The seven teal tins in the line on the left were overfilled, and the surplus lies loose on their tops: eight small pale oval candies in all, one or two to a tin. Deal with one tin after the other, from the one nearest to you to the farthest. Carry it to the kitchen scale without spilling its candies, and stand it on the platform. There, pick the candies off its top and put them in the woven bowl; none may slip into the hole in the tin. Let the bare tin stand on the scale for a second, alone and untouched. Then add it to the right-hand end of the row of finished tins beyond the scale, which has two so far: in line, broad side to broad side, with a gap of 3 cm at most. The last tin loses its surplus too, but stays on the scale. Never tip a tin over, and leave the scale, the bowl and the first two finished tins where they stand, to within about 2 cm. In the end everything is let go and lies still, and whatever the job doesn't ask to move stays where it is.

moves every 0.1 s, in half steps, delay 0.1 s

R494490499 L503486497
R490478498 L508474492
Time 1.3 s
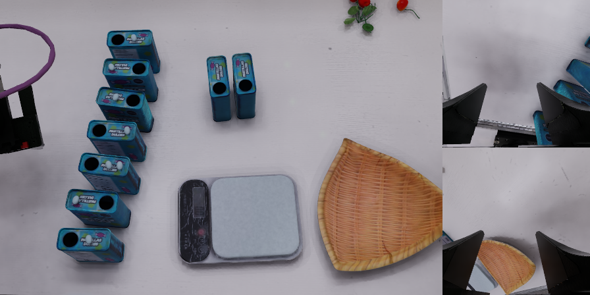C567 R603680330513582556566535434088 L409691334490592538597502523087

R472448494503494499500 L517436481500502500500
R456416496509488495500 L524396476504504500500
R425380497521466487500 L547368459510530498500
R406360495533448480500 L567362442513556495500
R396378489540428474500 L586400420511592490500
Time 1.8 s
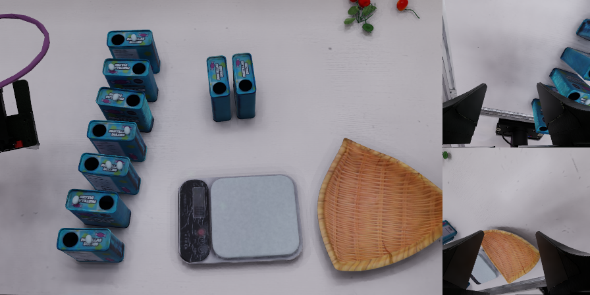C567 R593670328507579560574536444088 L412677329492591540599502515087

R393400485542416470500 L598436412509618484500
R396424487543408467500 L599468415510630483500
R397442489543406467500 L598488417511632481500
R397454489545404468500 L595500415511628481500
R397456491547404468500 L592500416513626480500
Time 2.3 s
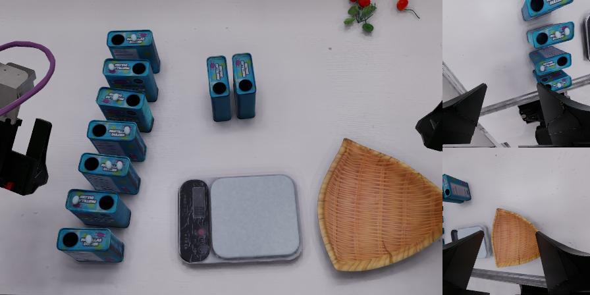C567 R573657323482565574595530497088 L427669315525589538587497450087

R396452493549404469500 L589496417516624479495
R398450492551406470500 L589494417517622477495
R410452495546418475500 L589494419517618477495
R424456494542430479500 L589496419515616476500
R444460497534448487500 L581500427512602477500
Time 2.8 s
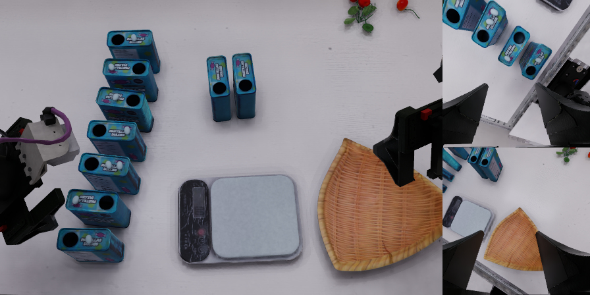C567 R557653320453555569586511550088 L438670302550585515535496406082

R458464501528462491500 L572504436510588478500
R472468505522476495500 L554510452504558480500
R479470508519484497500 L542514464501534483500
R485470509515490500500 L530510476498516484500
R489470510514492502500 L525502483498508486500
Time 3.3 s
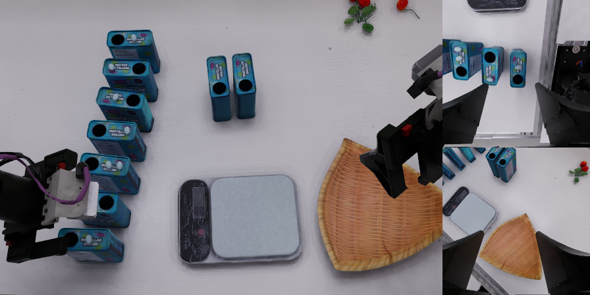C567 R553652319446553565579504561088 L444673295556583498499498400082

R489472510513494501500 L522494490499506487500
R489472510513494501500 L522492490499504487500
R490474509513494501500 L522492490499504487500
R492476508510496502500 L522492490499504487500
R496480505508498501500 L520492489499502488500
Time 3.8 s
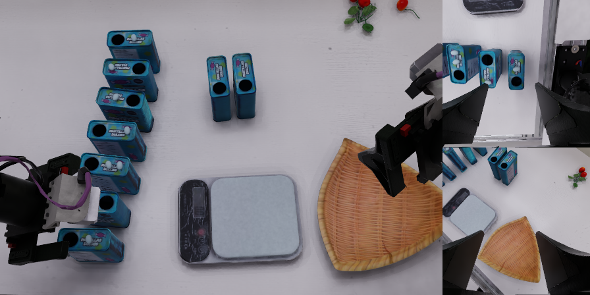C567 R552651320444551566577502564088 L445673296558582498497500400082

R498484504 L516494489497502492500
R499490502 L510496491
L505496494
L500498496
hold
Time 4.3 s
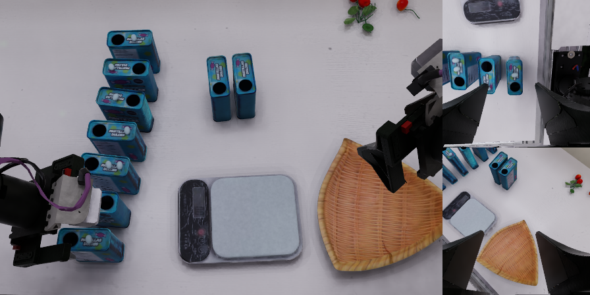C567 R551649321444549567577501564088 L448672294561579497496498400082

hold
hold
hold
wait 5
L503510503503500497471
L509518504505500494471
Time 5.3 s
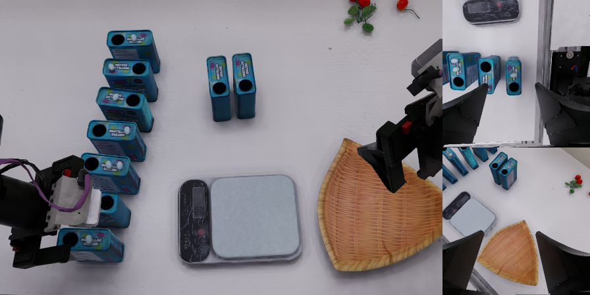C567 R551648321444548567577501564088 L448672294561579496496498400073

L509530504505500494480
L509536509507500494500
L507534510507500494500
L505530509504500495500
L504518511506500496500
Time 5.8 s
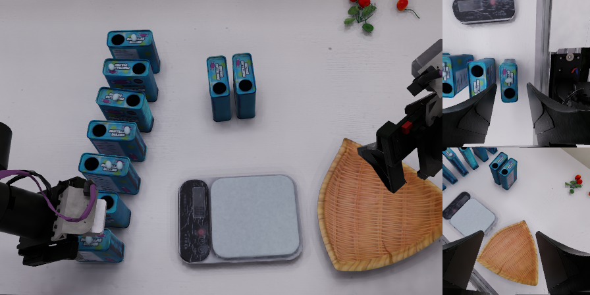C567 R551648321444548567577501564088 L448680292562578494496496400053

L505508513506500496500
L505502513506500496500
L505500513506500496500
L504500511506500496500
L504500511
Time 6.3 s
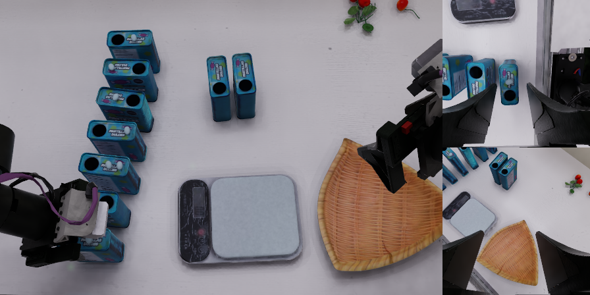C567 R551649321444549567577501564088 L449680292563578495496497400053

L505500509
L502500505
hold
hold
hold
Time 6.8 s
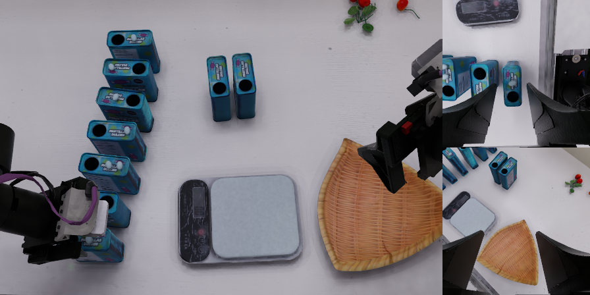C567 R551649321444549567577501564088 L449680293564577497496499400053

hold
L499506502
L498512504499498502500
L498520505
L498524505
L498526504
L498528504
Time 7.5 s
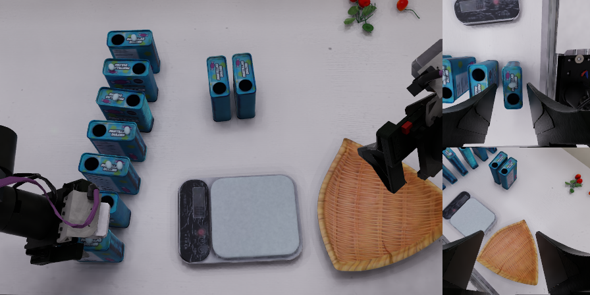C567 R551649321444549567577501564088 L449683293564577497496500400053

L498528504
L498528504
L497526501
L498524499
L498516499
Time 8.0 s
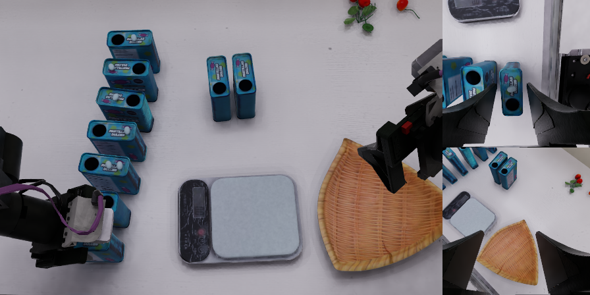C567 R551649321444549567577501564088 L449688293564577497496500400053

L497510501
L497506503
L497504501
L497504501
L498504499496498500500
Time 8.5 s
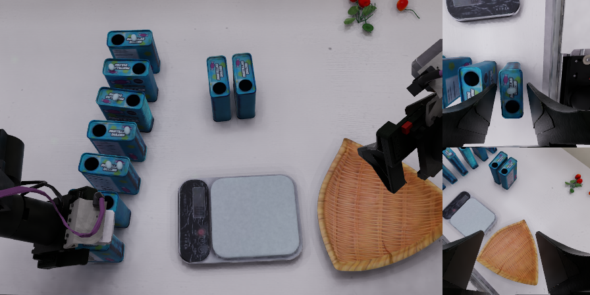C567 R551649321444549567577501564088 L449689293563577498496501400053

L498504499
hold
hold
hold
hold
L498500499497498501474
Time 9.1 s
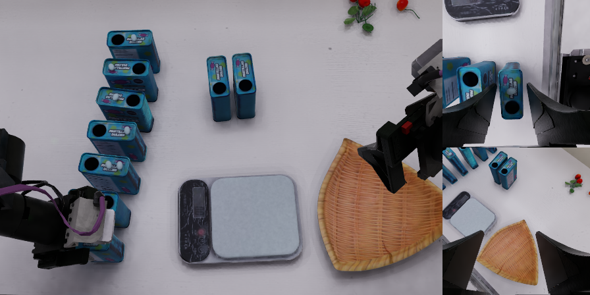C567 R551649321444549567577501564088 L449689293564577497496500400053

L498500499497498501474
L498500499497498501482
L498500499499500502493
L500488500499500502493
L503474499499500502493
L513440499500494500490
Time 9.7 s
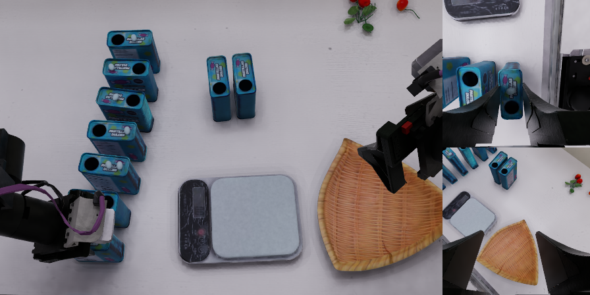C567 R551649321444549567577501564088 L449689293564577497497499400035

L523406502500490500490
L541394501502474501490
L560398494500462500490
L568424491496442498490
L564440504496426498490
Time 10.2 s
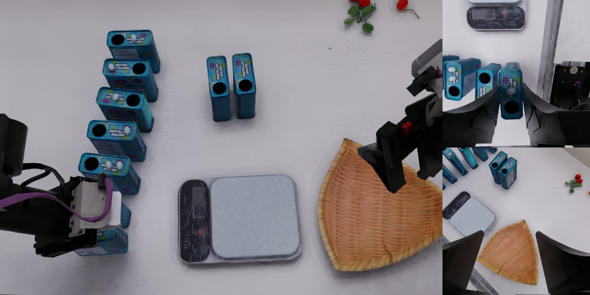C567 R551649321444549567577501564088 L457675292563578504509498400035

L563452530500414500490
L566460549505408498490
L573466563508406497490
L579468574511404494490
L587468585517402492490
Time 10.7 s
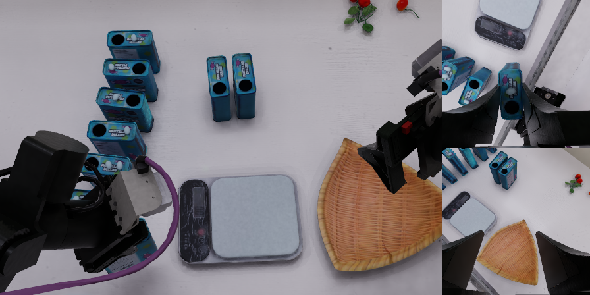C567 R551649321444549567577501564088 L470671291553581524547495412035

L596464593520402489490
L610456602525402489490
L620444608531404485490
L625444608531408483490
L623448603531414483490
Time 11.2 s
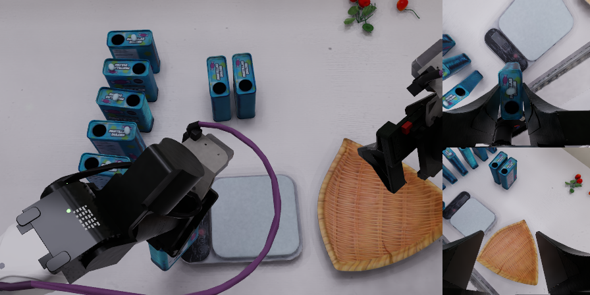C567 R551649321444549567577501564088 L490674302526585545585502447035

L614456592530424483490
L608464583529436484490
L578480561526454485490
L554494546523470488490
L528496530521482492490
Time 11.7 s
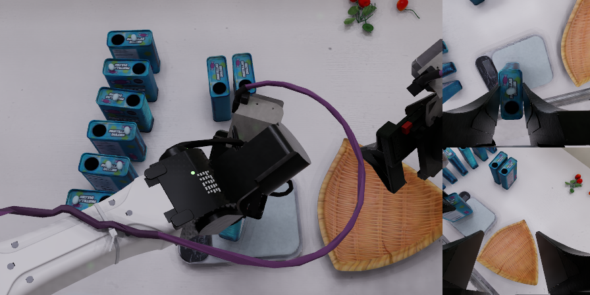C567 R551649321444549567577501564088 L505677311513583554596503473035

L519492526521490492490
L518486523521494492490
L515482520520496494490
L515476520520498494490
L517472521520498494490
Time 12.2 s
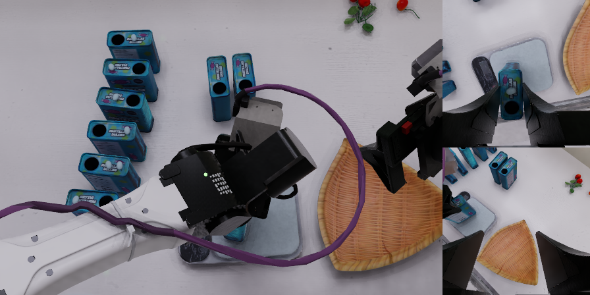C567 R551649321444549567577501564088 L506679311512583555597502476035

L515474520520498494490
L515474520519498496490
L512476518518498495490
L506478516512498497490
L501482513510498498490
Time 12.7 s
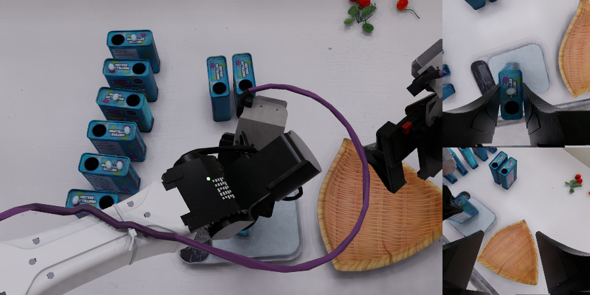C567 R551649321444549567577501564088 L508678313513579560597502476035

L499486508505498498490
L498490504
L500492500
L501492498
L501492498
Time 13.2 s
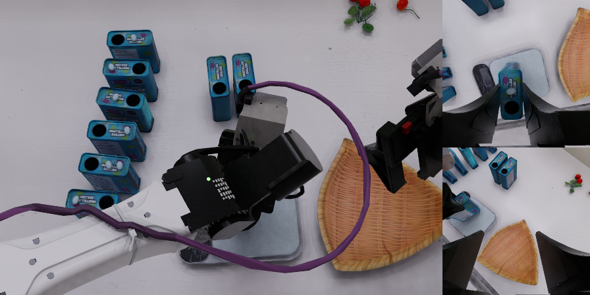C567 R551649321444549567577501564088 L508677314513578562597502477035

L501492498
L501494498
L501496498
hold
hold
hold
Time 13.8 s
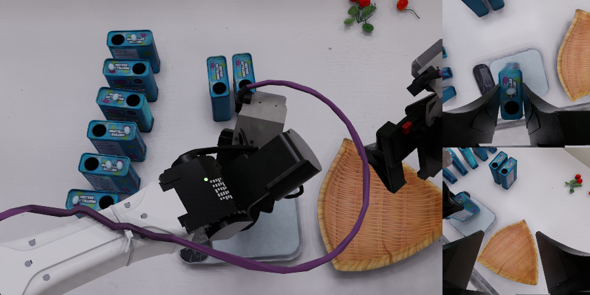C567 R551649321444549567577501564088 L508676314513577562597502477035

L503506499
L504512500501502498490
L504520500
L504528500
L501534498
L501532498
L501530498499500502490
L499530497
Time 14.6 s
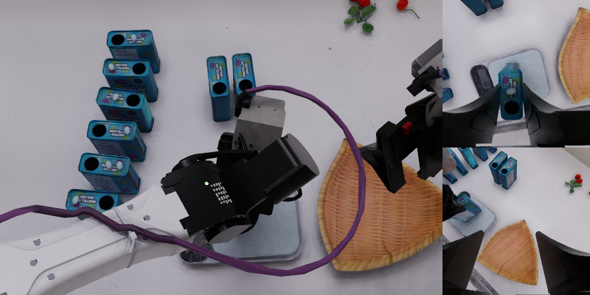C567 R551649321444549567577501564088 L508679314514577563597501477035

L499526497
L497526497
L499520497
L501518498
L499518497
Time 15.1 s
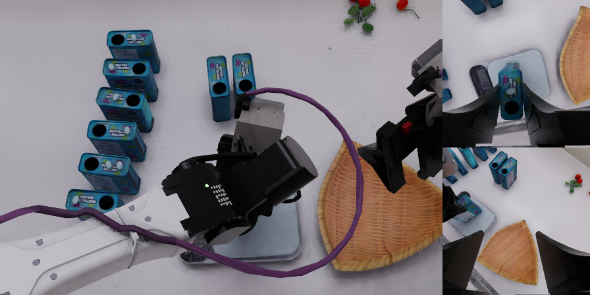C567 R551649321444549567577501564088 L508680314514577563597501477035

L499518497
L499516497
L499512497
L500510500
L498510499
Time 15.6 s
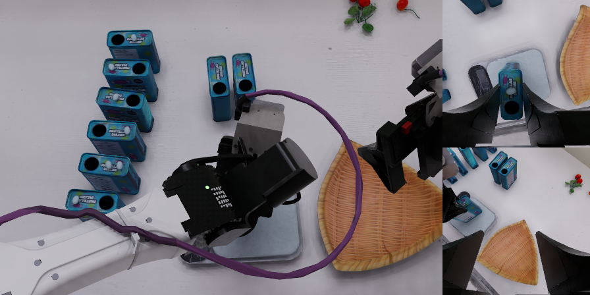C567 R551649321444549567577501564088 L508681314514576563597501477035

L498510499
L498510499
L498510499
L498510499
L498510499
L498510499
L498510499
L498510499
L498504499499500502540
L497500501500500500540
L498496499498500499538
L502482501500500496508
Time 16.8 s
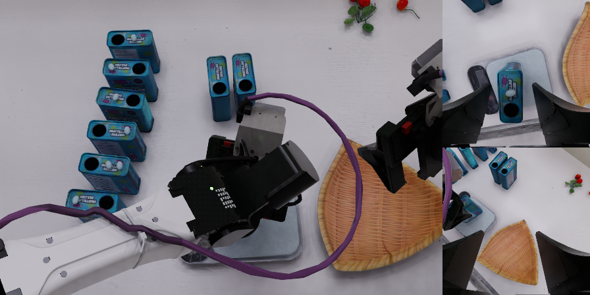C567 R551649321444549567577501564088 L507684314513577562597503477077

L503466499500500496505
L502454495
L498422484
L498390475
L495378472503500493500
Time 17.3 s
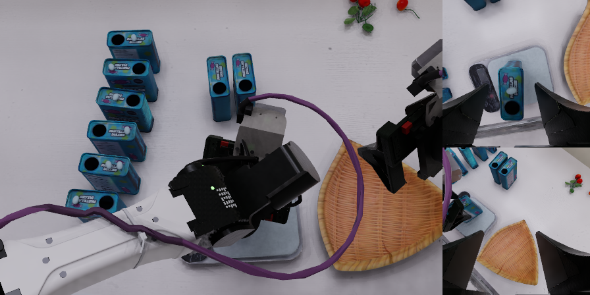C567 R551649321444549567577501564088 L508681313512578561597504476080

L486378472503498493500
R501502498 L467400472501524494500
R503504499498500499500 L452418474500550496500
R494512495494496493495 L422444474499584497493
R484520491490492487495 L397466476499608497493
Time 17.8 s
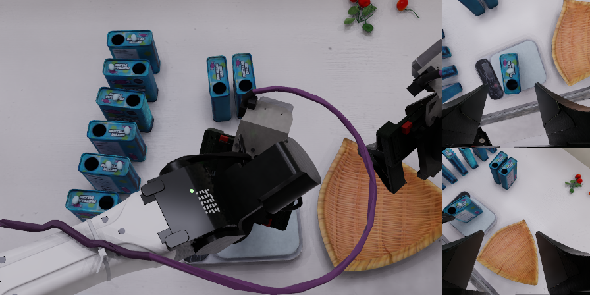C567 R551649321444549567577501564086 L504668308523578558592503461079

R452534481480478471483 L382484480501622494489
R428542475475468458486 L383490477502632490494
R392546467468452444469 L390492471504636486490
R377556461463442435478 L395494464507640485494
R375558462464440434470 L395498460505636485491
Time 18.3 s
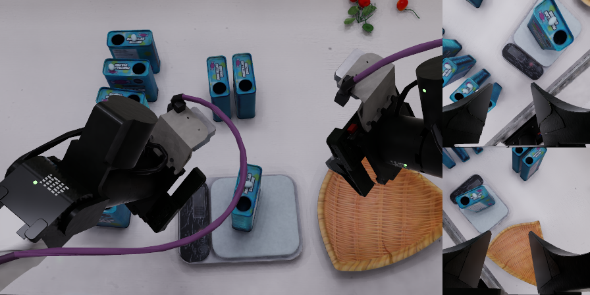C567 R531655316442570542557498582049 L474671310548581534556502417063

R383560463465442436484 L392498457505632485495
R406556469473454448477 L397502465501618483493
R425548477479462458487 L402498480502606481500
R459546484489476471489 L423498490505584478495
R477542492493484482500 L446506493505564478500
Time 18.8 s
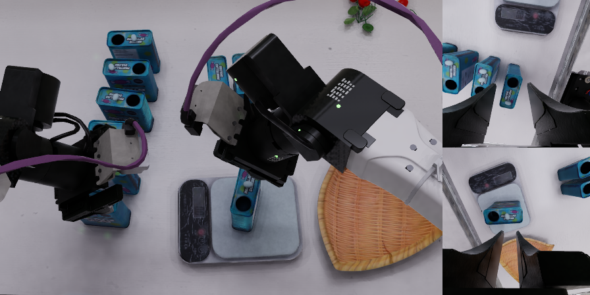C567 R506666313456589512528501596021 L452678310555583502509497400055

R501534492497492488500 L481504485503542477500
R509526495497496492500 L513494480503524477500
R511520496497498492500 L525478478503512479500
R510520493497498492500 L526478476498504479500
R510518493497498492500 L526472481497502481500
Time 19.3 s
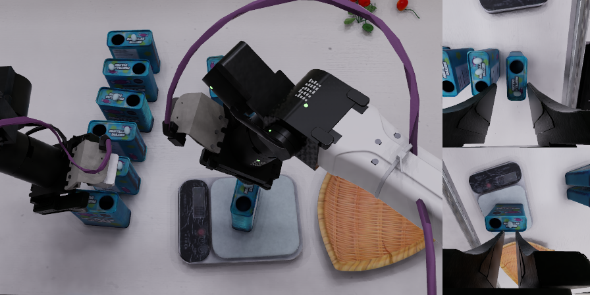C567 R505669313459590510526501597019 L447683311557582494491499400053

R509518495497498492500 L525472483497500481500
R509518495496498494500 L525470483497500481500
R509518495496498494500 L523470484497498481500
R510518493496498494500 L523472484497498483500
R509514495498498495500 L517474486498498486500
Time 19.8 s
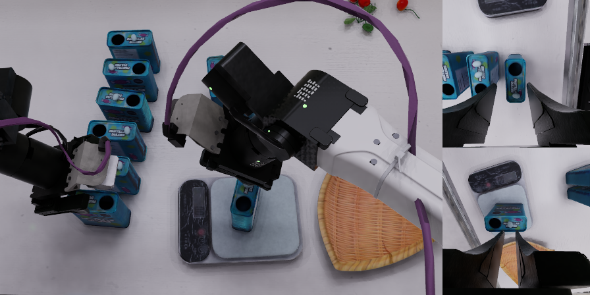C567 R506670312460591510525501597019 L449683309560580493490498400053

R506508496 L512478492500498491500
R503502497 L505484498
L501492503
L497496507
L497498507
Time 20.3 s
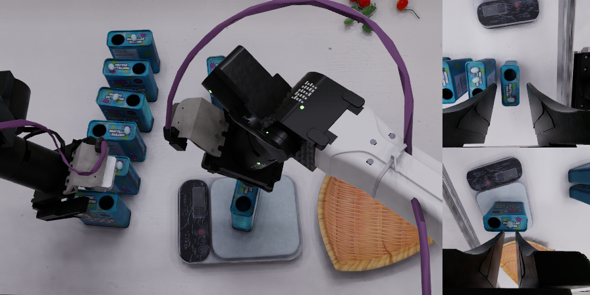C567 R506671312461592509524501597019 L451680308563577492491497400053

L497500507
L498502505
L498502504
L498502504
L498502504
L498502504
L498502504
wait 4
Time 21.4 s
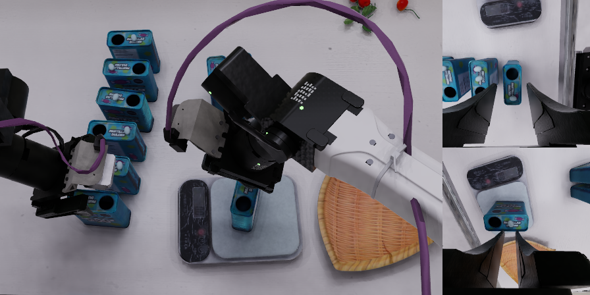C567 R506671312461592509524501597019 L450680309563577493491499400053

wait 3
R497504503
R491508505
R489514504
R489518506
R488524508
R487526510
R487526510
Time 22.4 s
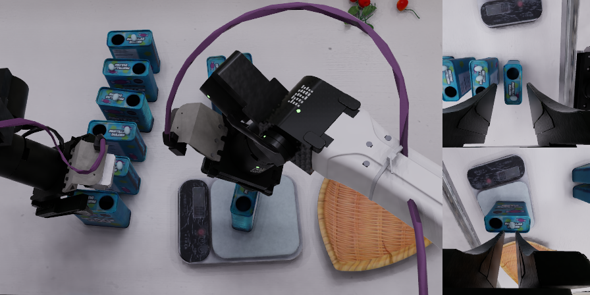C567 R506673311462592508524501597019 L450680309563577493491499400053

R487522510
R487520510
R489516510
R490514509
R490508509
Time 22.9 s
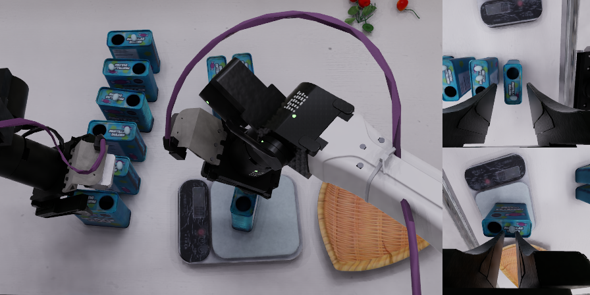C567 R506676311462592508524501597019 L450680309563577493491499400053

R489506510
R490504509
R490504509
R492504508
R493504506
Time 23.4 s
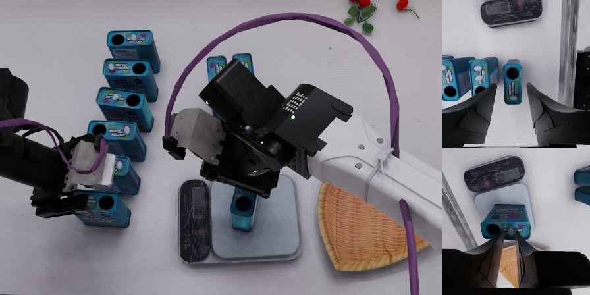C567 R505677312461592509524501597019 L450680309563577493491499400053

R497502503
hold
hold
hold
hold
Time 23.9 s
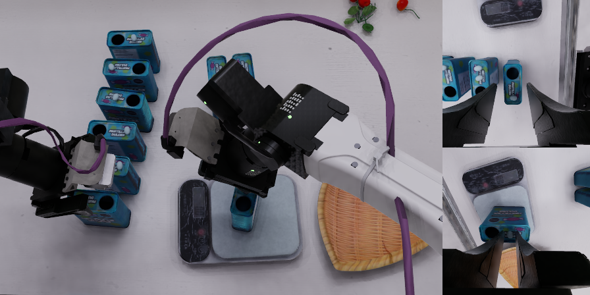C567 R505678312461592509524501597019 L450680309563577493491498400053

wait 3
R500498500500500500486
R500498500500500500486
R500498500500500500492
hold
R500486500
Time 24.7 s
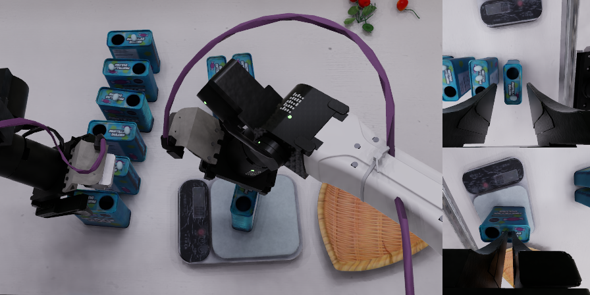C567 R505678312461592509524501597008 L450680309563577493491498400053

R500472500
R502452501
R504436502
R531448503501514503500
R559468504501526503500
R610494503500544504500
